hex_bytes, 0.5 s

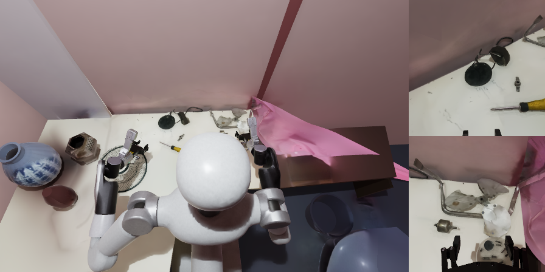R 236 1065 581, -13 58 80, 99 -1 17, 69. L -330 1051 494, 25 62 74, 91 12 -41, 42. Camera 1206, 1 89 46, 100 -1 0

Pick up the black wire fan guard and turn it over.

80080080080080080000046B55C59F5CC388AE36D0
